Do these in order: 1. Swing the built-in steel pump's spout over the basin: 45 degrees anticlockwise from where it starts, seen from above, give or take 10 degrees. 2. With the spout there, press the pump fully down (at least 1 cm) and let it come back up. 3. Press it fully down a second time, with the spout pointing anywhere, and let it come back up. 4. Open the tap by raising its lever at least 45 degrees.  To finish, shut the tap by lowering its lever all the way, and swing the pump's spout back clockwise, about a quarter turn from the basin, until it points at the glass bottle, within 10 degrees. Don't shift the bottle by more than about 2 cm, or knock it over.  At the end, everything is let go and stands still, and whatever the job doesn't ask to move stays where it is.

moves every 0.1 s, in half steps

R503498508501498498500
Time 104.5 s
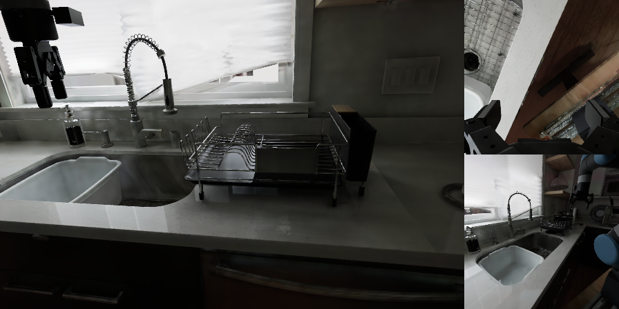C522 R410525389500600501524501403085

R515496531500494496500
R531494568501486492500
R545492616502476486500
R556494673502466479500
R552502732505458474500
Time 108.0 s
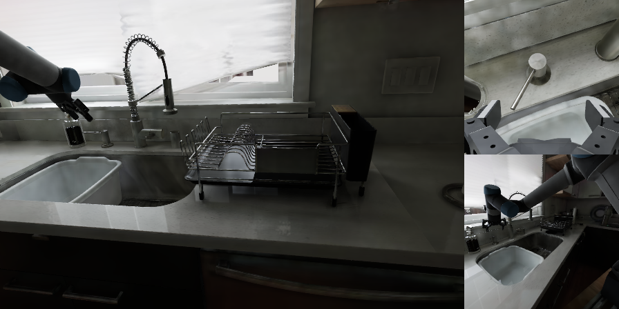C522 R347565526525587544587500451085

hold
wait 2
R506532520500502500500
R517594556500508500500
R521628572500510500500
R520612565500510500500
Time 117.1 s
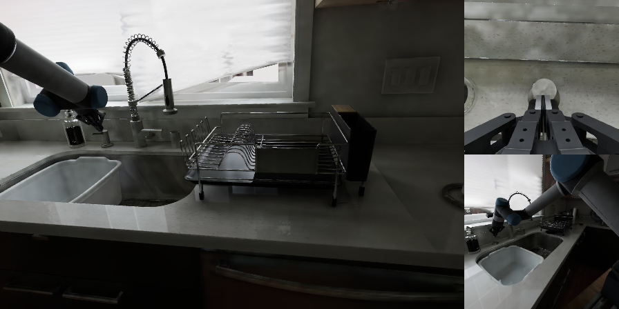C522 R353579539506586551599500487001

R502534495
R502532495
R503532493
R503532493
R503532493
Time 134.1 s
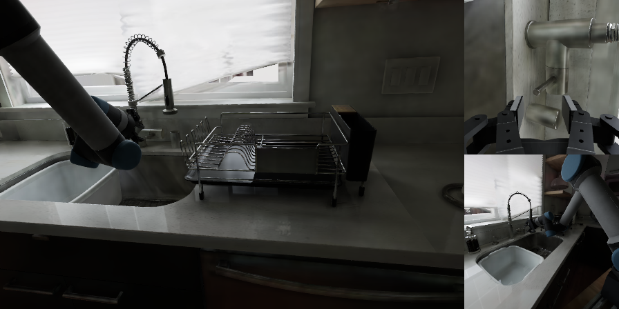C522 R409575502511551585506414551040

R499504502
hold
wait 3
R496500500498502504500
R491500505499504508500
R484502512497506516500
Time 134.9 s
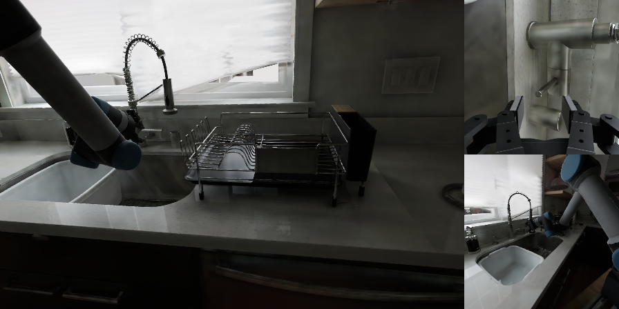C522 R409576503511552585508415551040

R473500521495510526500
R462498532493516536500
R450498539491520546500
R439496545489526556500
R428494549486530562500
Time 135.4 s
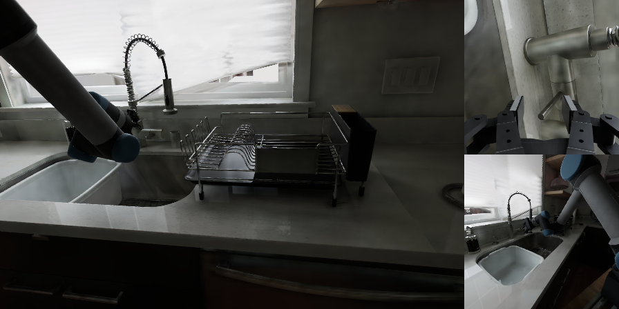C522 R404577507507557582525419553040

R419492552484534567500
R410490552480538570500
R401488551477542573500
R396486548475546572500
R391482544473548571500
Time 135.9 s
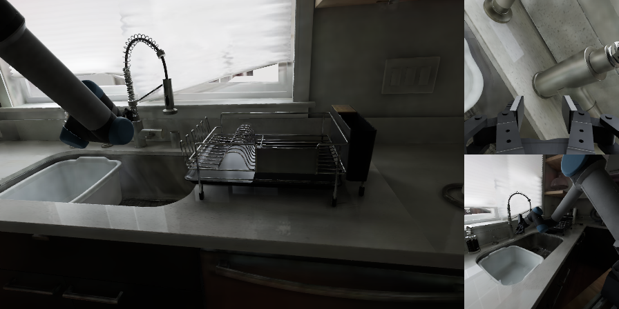C522 R391577514500566575562441552040

R389480539472550569500
R390478533472550564500
R392476527472548560500
R396476522472548555500
R403474517474544550500
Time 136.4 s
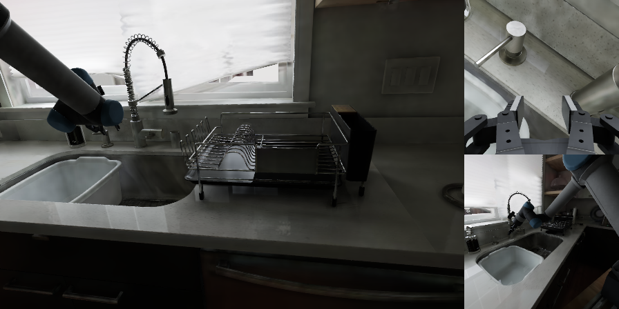C522 R374576520493576565589475539040

R414474513475540542500
R424476508480536535500
R439478506484528526500
R456480505488522519500
R472484503493514512500
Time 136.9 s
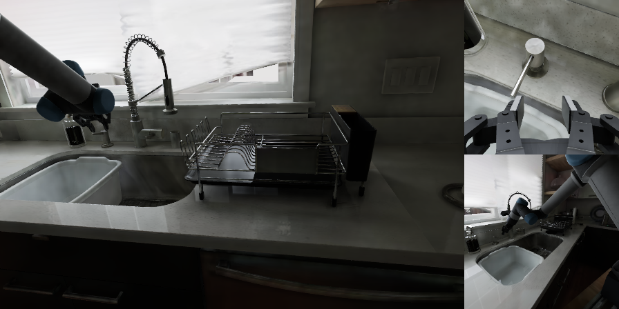C522 R362574521489582557598498522040

R486486503497508507500
R493488501
R497488501
R499490502
R499490502
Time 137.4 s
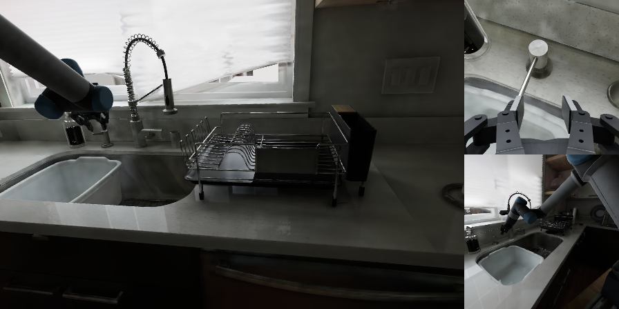C522 R360573521489582556598500519040

R499492502
R500496500
hold
hold
hold
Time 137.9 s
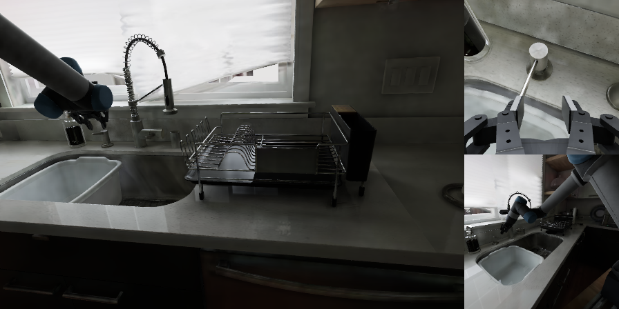C522 R360572521489582557598500519040

hold
hold
R503512508498500499460
R504520517498498499460
R507528525498498499460
R507530525
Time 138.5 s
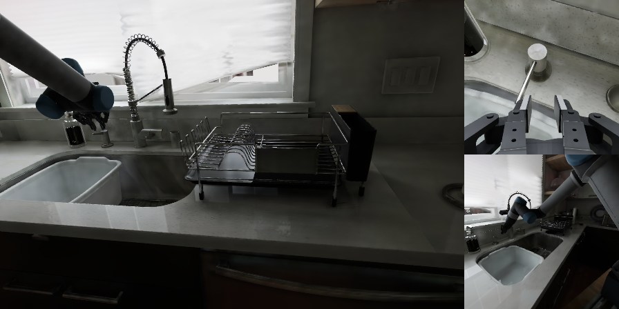C522 R361573523489582556598500520017

R507532529500500500475
R509534530500500500490
R508536532
R509534530
R506536531
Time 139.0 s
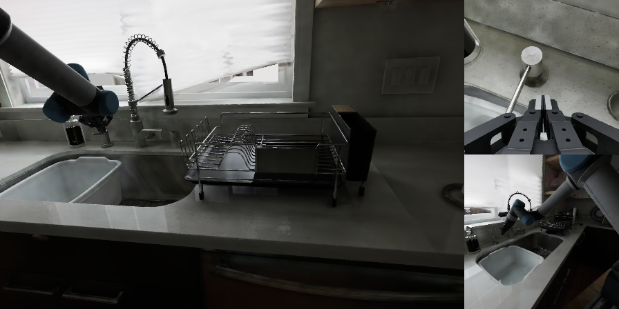C522 R362577527489582557598500520002

R503536532
R503538534
R502534531
R488530523
R476526516
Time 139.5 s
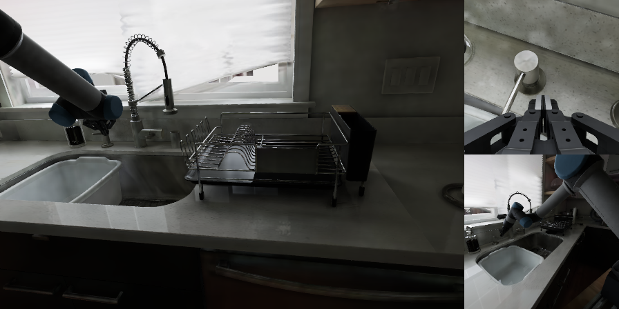C522 R362581531489582557598500520002

R466522509
R459518504
R454514500
R452510499
R458510497
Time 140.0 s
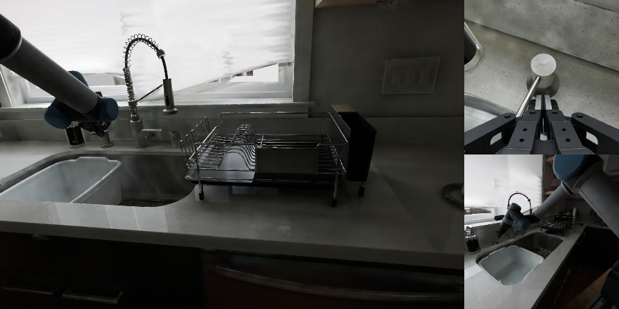C522 R357583532489582557598500520002

R458510501
R456510505
R455510509
R461508509
R461508514
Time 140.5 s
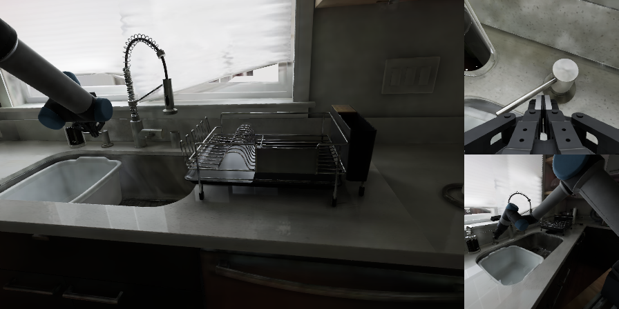C522 R350583533489581557598500520002

R463508519
R461508524
R465508524
R468508528
R471508531
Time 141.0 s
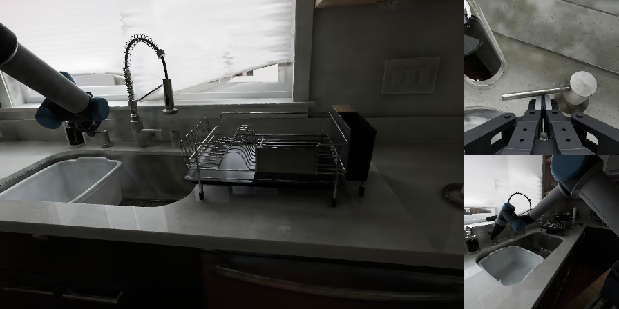C522 R344583536489581557598500520002

R473508536
R477508533
R483508530
R487508525
R492508518
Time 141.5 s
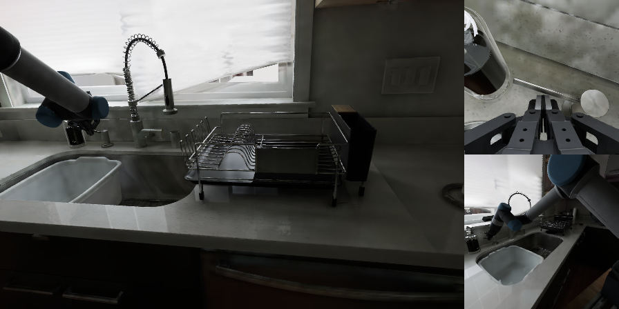C522 R341583541489581557598500520002

R494508515
R495496498
R493484482
R498462455
R503442434
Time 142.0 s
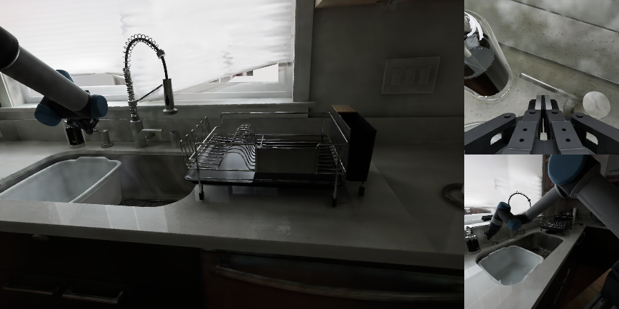C522 R341582541489582557598500520002

R511422411
R518410394
R523408392500500500540
R527410394500500500540
R521434422500500500540
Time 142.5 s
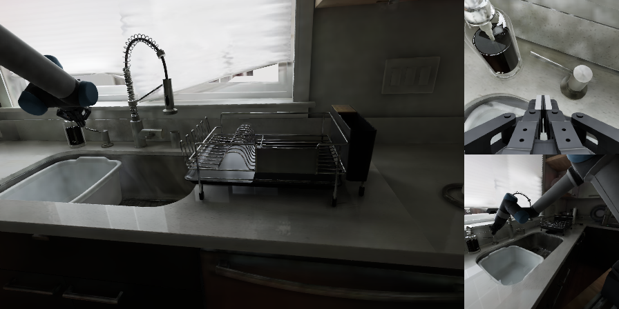C522 R343568525489582556598500520009

R516456448500500500540
R511476470500500500540
R506488485498500499540
R503496493498500499540
R504498495498502499540
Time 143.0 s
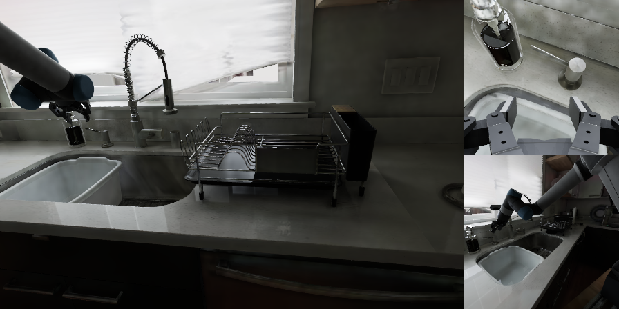C522 R344564520488582556598500521062

R503500497500502500531
R503502499500502500516
hold
hold
hold
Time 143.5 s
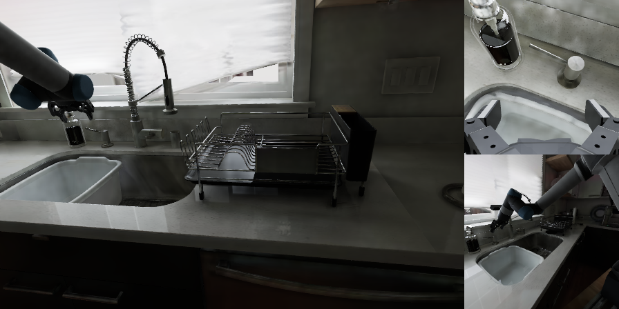C522 R344564520489582556598500520085

hold
hold
hold
hold
hold
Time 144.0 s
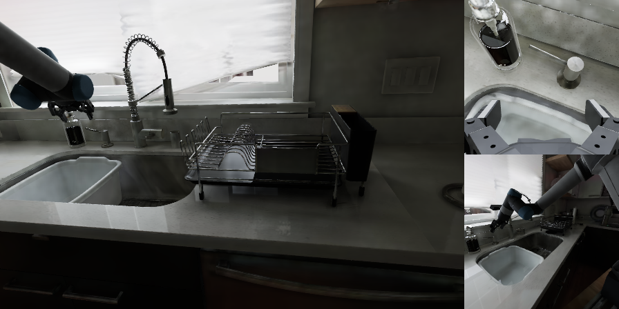C522 R344564520489582557598499520085

hold
hold
hold
hold
hold
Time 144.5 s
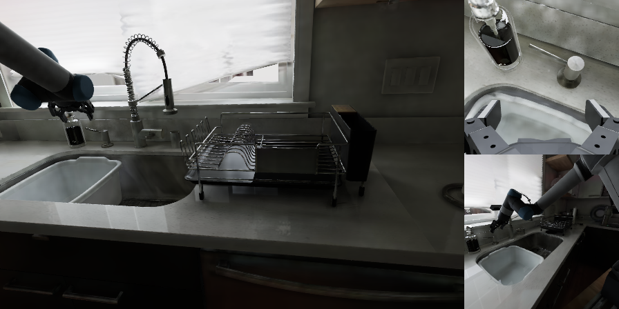C522 R344564520489582556598500520085

done
